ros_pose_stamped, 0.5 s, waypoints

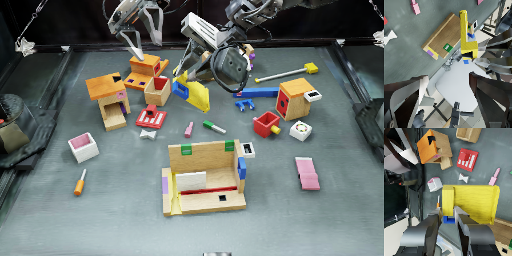R -9 37 198, 3 67 -74, 5 -74 -67, 16. L 62 115 215, -66 -40 -63, -25 -68 69, 50. Camera -562 8 586, 72 3 -70, 1 -100 -3
right_pose: {position: {x: -0.0089, y: 0.0371, z: 0.1981}, orientation: {x: -0.932, y: -0.018, z: -0.024, w: 0.362}}
right_gripper: {position: 0.0156}
left_pose: {position: {x: 0.0624, y: 0.1154, z: 0.2153}, orientation: {x: 0.868, y: -0.249, z: -0.290, w: 0.316}}
left_gripper: {position: 0.0504}

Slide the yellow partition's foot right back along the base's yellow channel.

right_pose: {position: {x: -0.0116, y: 0.0362, z: 0.1967}, orientation: {x: -0.932, y: -0.018, z: -0.023, w: 0.362}}
right_gripper: {position: 0.0000}
left_pose: {position: {x: 0.0589, y: 0.0790, z: 0.2119}, orientation: {x: 0.859, y: -0.157, z: -0.321, w: 0.367}}
left_gripper: {position: 0.0502}
